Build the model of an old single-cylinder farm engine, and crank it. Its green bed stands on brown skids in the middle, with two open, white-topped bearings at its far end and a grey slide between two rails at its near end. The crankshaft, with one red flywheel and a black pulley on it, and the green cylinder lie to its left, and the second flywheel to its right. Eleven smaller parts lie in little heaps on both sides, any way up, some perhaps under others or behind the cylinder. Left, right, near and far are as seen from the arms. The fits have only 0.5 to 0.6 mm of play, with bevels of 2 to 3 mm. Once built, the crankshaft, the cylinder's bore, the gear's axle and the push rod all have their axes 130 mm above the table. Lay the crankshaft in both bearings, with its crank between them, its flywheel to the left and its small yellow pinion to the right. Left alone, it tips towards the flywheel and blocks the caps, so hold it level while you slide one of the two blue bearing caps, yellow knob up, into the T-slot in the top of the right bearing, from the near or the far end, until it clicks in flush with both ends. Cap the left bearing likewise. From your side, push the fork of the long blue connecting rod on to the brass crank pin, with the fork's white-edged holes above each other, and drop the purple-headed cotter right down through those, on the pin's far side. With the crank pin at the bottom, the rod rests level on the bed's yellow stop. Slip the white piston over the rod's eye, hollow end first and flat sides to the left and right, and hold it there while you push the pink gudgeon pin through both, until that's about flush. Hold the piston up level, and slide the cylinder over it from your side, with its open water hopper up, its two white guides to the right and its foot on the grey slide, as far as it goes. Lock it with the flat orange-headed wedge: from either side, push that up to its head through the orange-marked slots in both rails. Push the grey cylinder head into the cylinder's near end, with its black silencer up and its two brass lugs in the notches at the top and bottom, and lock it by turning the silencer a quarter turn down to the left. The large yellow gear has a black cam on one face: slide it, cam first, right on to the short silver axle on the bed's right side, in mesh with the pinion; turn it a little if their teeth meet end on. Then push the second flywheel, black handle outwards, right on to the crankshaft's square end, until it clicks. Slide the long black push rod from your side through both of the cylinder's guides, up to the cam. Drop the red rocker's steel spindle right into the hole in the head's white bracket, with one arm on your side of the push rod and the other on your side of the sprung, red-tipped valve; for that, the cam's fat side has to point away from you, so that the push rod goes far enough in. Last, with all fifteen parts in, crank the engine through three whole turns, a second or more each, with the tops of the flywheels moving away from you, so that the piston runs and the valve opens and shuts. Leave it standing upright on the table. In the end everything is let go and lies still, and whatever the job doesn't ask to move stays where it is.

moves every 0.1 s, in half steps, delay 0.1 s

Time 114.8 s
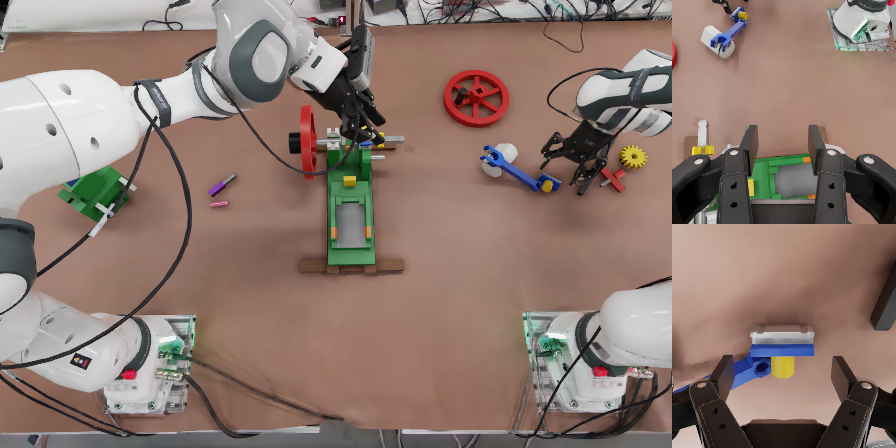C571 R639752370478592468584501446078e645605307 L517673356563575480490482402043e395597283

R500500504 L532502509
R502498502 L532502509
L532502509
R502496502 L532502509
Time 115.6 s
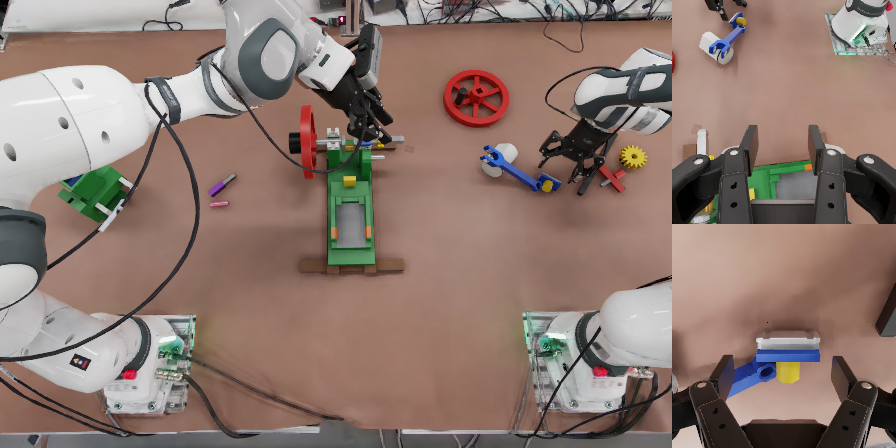C571 R639753370478592468584501446078e645606308 L521673357564573478489481402043e397598286

L498496502
L498496500
L496496500
L496496500
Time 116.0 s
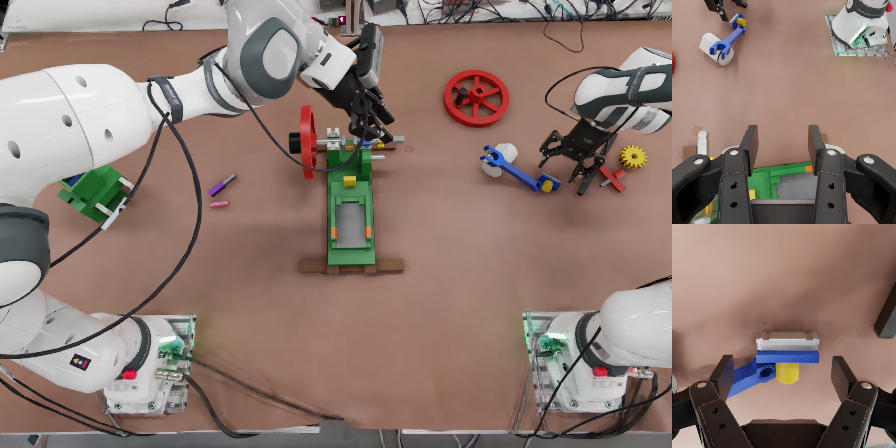C571 R639752371479592468585501447078e645606308 L522673357565573478489481402043e397599286

L496498498
L496498498
L496498498
L496498498
L496498498
R500502492 L496498498
R500508486500498498500 L496498500
R498514486 L496498500
R498522484 L496498500
R496526486 L496498498
R498530490 L496498498
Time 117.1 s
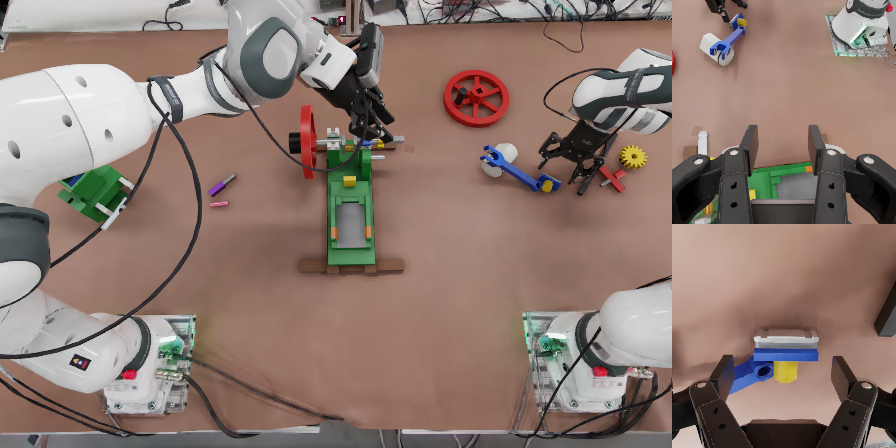C571 R639754369479592467585500448078e645606308 L522673357565573478489481402043e398599286

R498528492 L496498498
R498528494 L496498498
R498528494 L496498498
R498526494 L496498498
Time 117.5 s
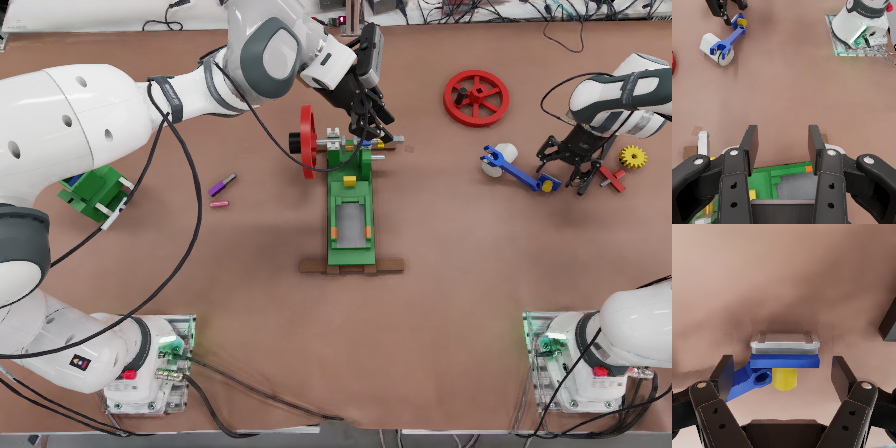C571 R639756369480592466585500448078e645607310 L522673357565573478489481402043e398599286

R500520494 L496498498
R500516496 L496498498
R500512496 L496498498
R500510496 L496498498
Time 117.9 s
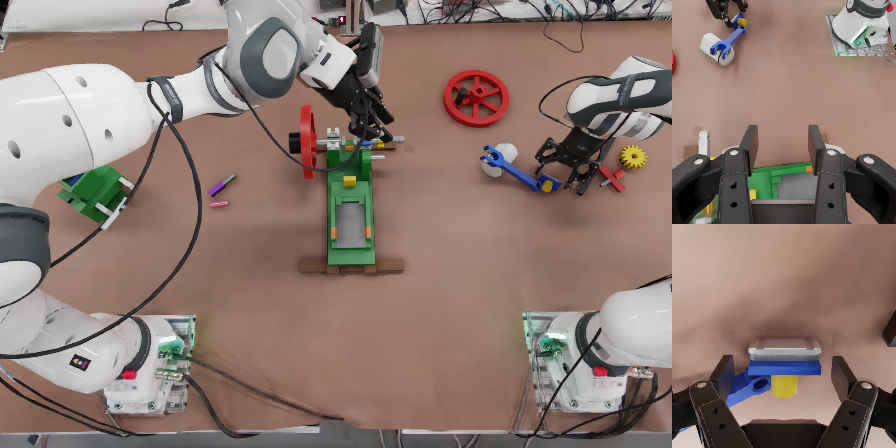C571 R639758368480592466585500448078e645607310 L521673358565573478489481402043e398599286

R500510496 L498498496
R500510496 L498498496
R500510496 L498498496
R500508496 L498500496
R498504496 L496500498
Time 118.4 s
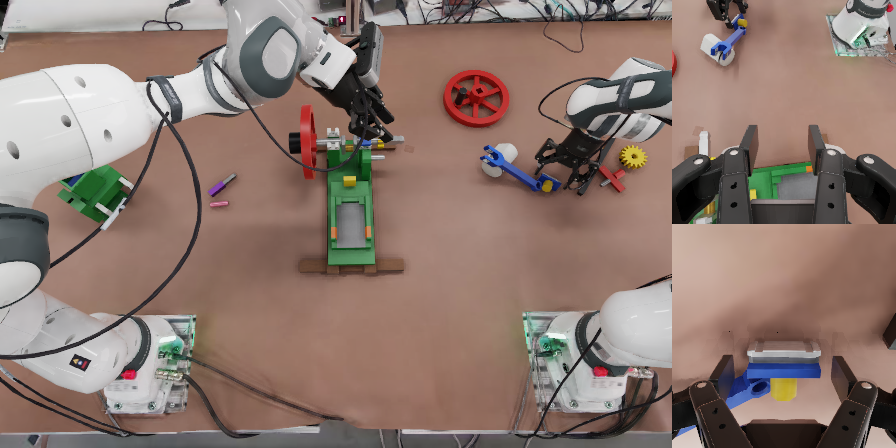C571 R639759368480592467585500448078e645607310 L521673358565573479489481402043e397598286

L496502498
L496502498
L498502496
L498502496
R500498502502500502460 L498502496
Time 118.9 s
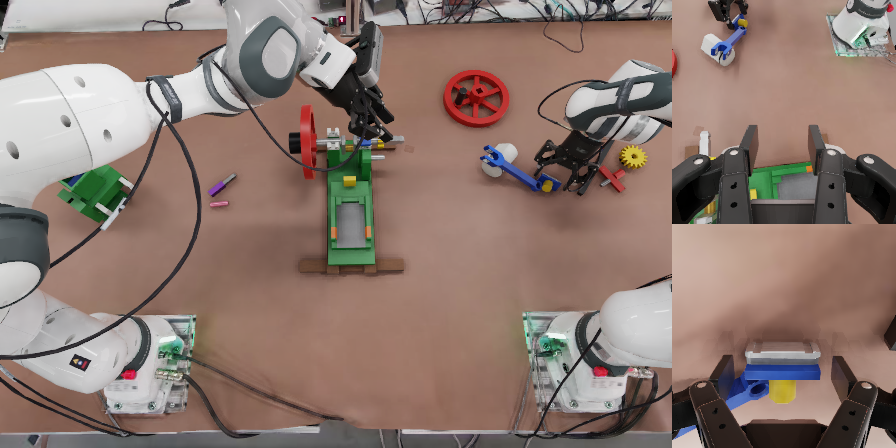C571 R639759368480592467585500448078e645607310 L521673358565573479489481402043e397598286

R500498502502500502460 L498502496
R498498500502502502460 L498502498
R498498500500502502460 L496502498
R498498498500502502460 L496502498
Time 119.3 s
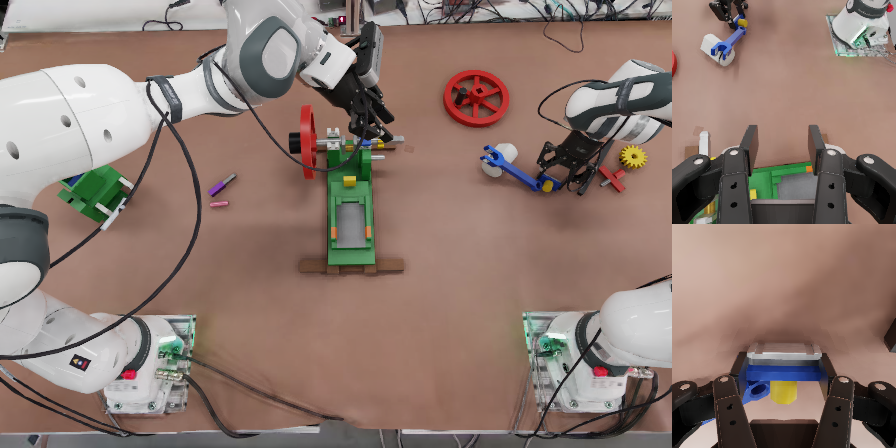C571 R639759368480593468586500448057e645607310 L521673358565573479489481402043e397598286

R498498498500502502460 L496502498
R498498498500502502460 L496502498
L496502498
L496502498
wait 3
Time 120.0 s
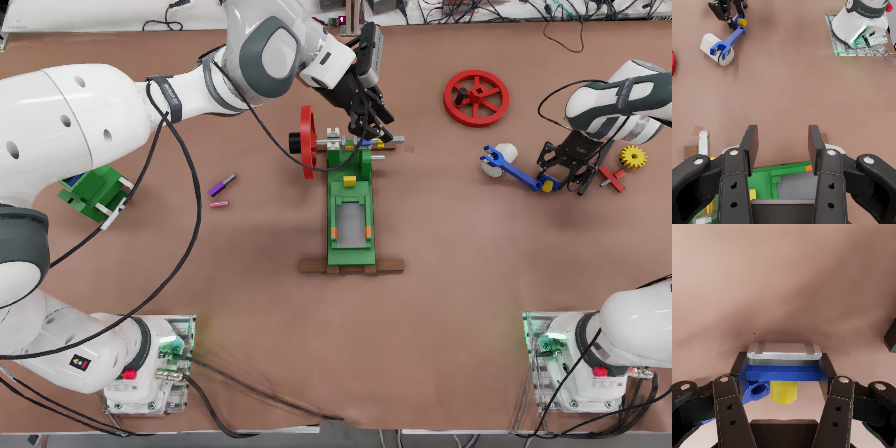C571 R639759368480593468585500448057e645607310 L521673357564573478489481402043e397598286

hold
hold
hold
hold
